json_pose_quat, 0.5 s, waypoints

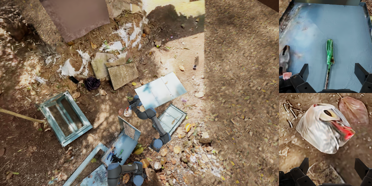R 687 -604 95, 12 42 -90, 96 -29 -1, 87. L 403 168 174, 8 -65 -75, -100 -8 -4, 87. Camera 129 15 2518, 22 -35 -91, -85 -53 0
{"right": {"position": [0.687, -0.604, 0.095], "rotation": [0.137, -0.783, -0.580, -0.181], "gripper": 0.087}, "left": {"position": [0.403, 0.168, 0.174], "rotation": [0.225, 0.682, -0.641, 0.270], "gripper": 0.087}}

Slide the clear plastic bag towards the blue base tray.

{"right": {"position": [0.689, -0.598, 0.061], "rotation": [0.136, -0.783, -0.579, -0.180], "gripper": 0.088}, "left": {"rotation": [0.222, 0.682, -0.641, 0.272], "gripper": 0.088}}
